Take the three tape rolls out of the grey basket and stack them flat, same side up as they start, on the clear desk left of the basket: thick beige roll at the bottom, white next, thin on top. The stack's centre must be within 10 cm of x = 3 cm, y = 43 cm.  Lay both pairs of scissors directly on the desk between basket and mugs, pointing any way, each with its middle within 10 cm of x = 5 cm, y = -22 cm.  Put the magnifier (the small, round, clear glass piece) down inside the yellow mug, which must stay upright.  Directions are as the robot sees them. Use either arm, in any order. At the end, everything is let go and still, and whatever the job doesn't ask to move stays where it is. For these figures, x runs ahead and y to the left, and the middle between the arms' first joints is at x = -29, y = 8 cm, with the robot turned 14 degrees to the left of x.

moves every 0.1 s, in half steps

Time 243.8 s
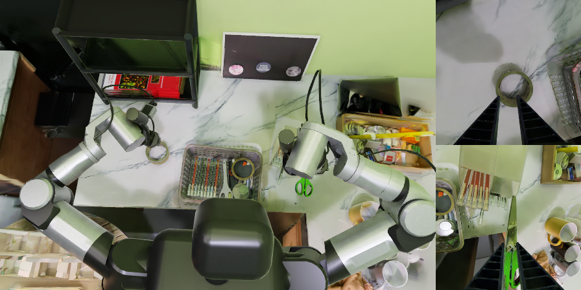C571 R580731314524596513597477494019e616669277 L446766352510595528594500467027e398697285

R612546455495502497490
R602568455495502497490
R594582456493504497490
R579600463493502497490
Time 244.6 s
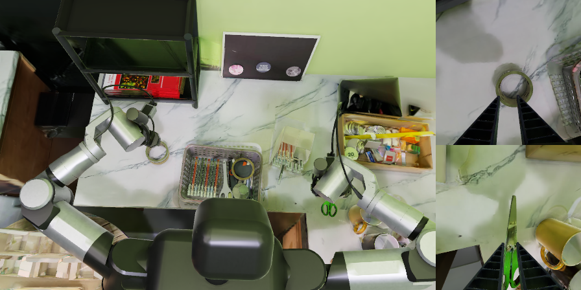C571 R610771305527596509596473493019e628677257 L446766352510595528594500467027e398697285

R510624500
R508598499
R511574494
R510548496
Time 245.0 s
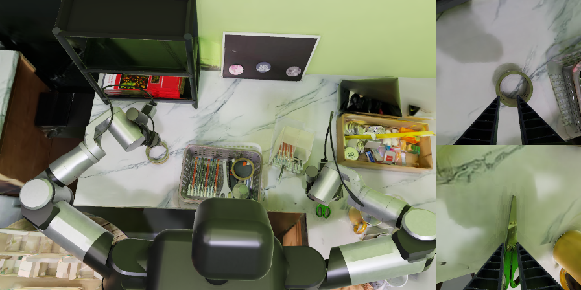C571 R611788305527596508596473493019e628683265 L446766352510595528594500467027e398697285

R506530497
R504514499500502500517
R502504500500502500517
R502500500500500498513
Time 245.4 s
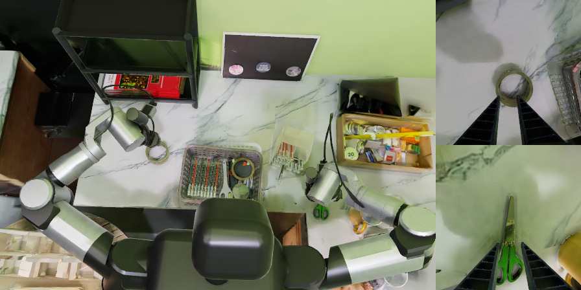C571 R612792305527596507596473492034e627684266 L446766352510595528594500467027e398697285

hold
hold
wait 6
R496476499 L526500496
R493450497 L549498492
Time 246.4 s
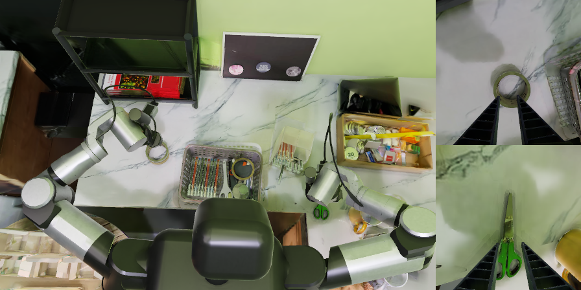C571 R612789304528596507596472492035e628683265 L449766351510595528595500468027e400698287

R498416502502494502500 L586494482498504500500
R504396501503490504500 L606492478
R495386505503484504500 L620490476498504502500
R481382505501478504500 L617488475
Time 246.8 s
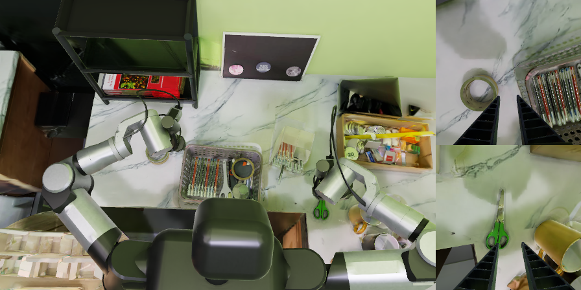C571 R611768303525596508597474502035e628676256 L471764347509596527595500468027e411700298

R446400507501474506500 L620488476498502500500
R418418507499474506500 L618490476498502500500
R395448505495472507500 L616494479498502502500
R388468506497472507500 L616498479
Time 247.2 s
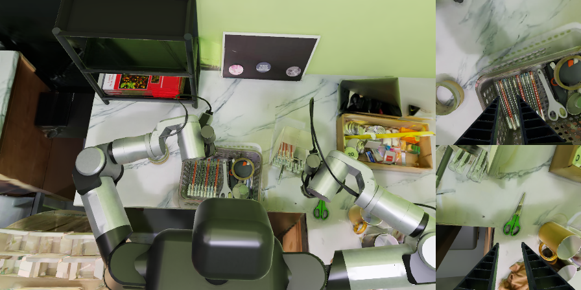C571 R593754303519598509596480520035e626673260 L497762342509596525594500467027e430702308

R409486501497480505500 L614510479496502503500
R431494501496486503500 L612520477
R464498500498494502500 L598544482
R490498502 L588564483
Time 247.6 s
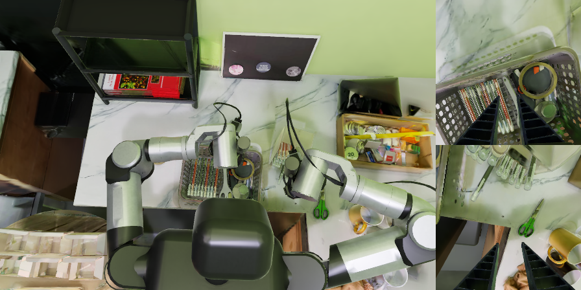C571 R581752303516598509594482528035e623673270 L519769337508597524594500466027e450704312

L551570490e551520500
L517564495e520518497
L498536502
L500514498
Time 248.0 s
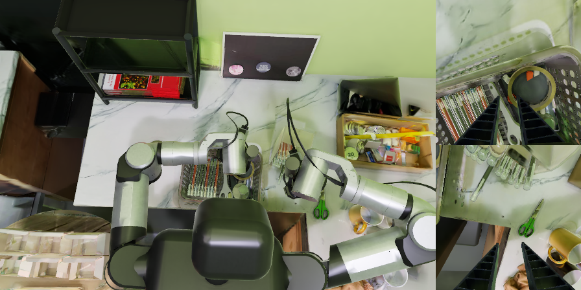C571 R581752303516598509594482528035e623673270 L524778336508597523594500466027e456708312

hold
hold
L500526500498498500500
L502550498
L499554494
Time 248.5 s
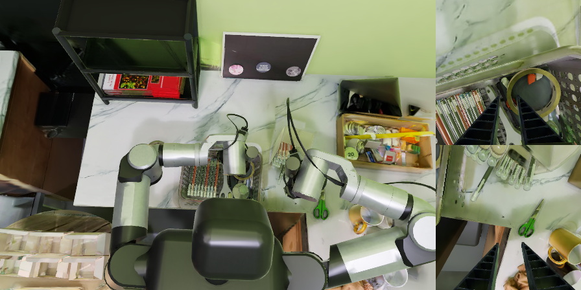C571 R581752303516598509594482528035e623673270 L524784336508597523594500467027e456711312

L499544496
L498524498500500500473
L498510498498500500473
L500502500500500500486
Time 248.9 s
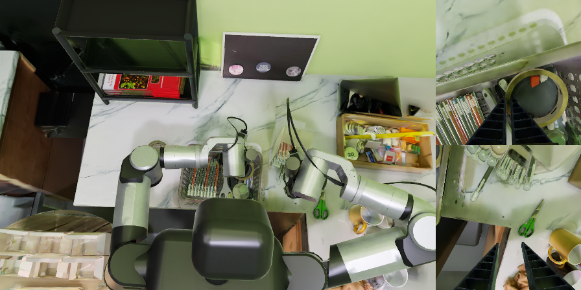C571 R581752303516598509594482528035e623673270 L524788336508597522594500467008e456713311

L500502500500500500493
L500502500500500500493
L500500500500500500493
L500502500
L500502500
L498502500
L498502500
L496474499
L492448499
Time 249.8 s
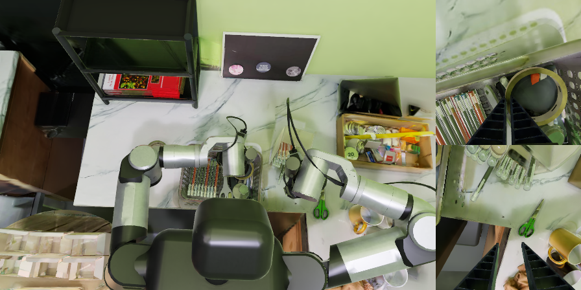C571 R581752303516598509594482528035e623673270 L523787336507597522594500467008e456712311

L458424503
L425420500
L400430506
L394444507
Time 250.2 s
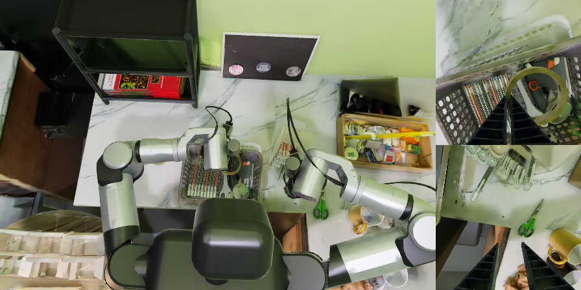C571 R581752303516598509594482528035e623673270 L507770337508597522595500467007e440704311

L385460513
L383468515
L382478520
L382484524
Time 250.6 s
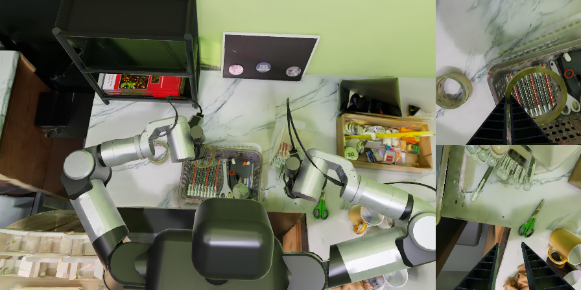C571 R581752303516598509594482528035e623673270 L485765340508597523594500467007e421699304

L381494526
L381500528
L379512528
L379520528
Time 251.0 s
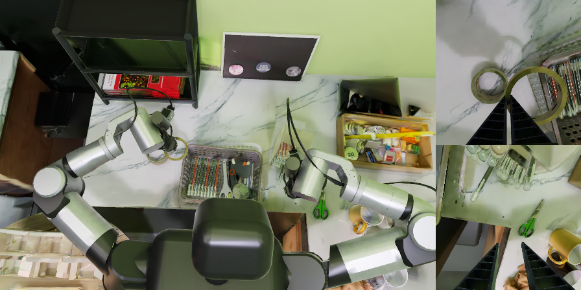C571 R581752303516598509594482528035e623673270 L457765347508597523594500466007e404697292

L386540523
L394556522e465522459
L431564511e480532475
L464562504
